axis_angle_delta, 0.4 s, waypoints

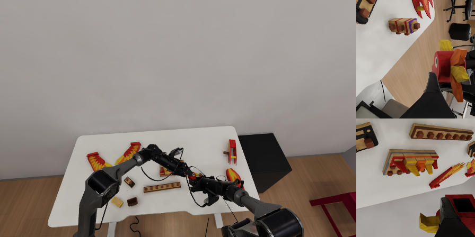R 229 -146 208, 46 57 -68, -43 81 39, 27. L 258 -117 237, -32 -75 -57, -25 -52 82, 48. Camera -61 -56 1073, 63 -4 -77, -8 -100 -1

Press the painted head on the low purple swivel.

right position: 0.0 0.0 0.0; gripper: 0.0
left position: -0.8 -2.0 -2.1; rotation: 0.31 0.94 -0.16 0.9; gripper: 4.7
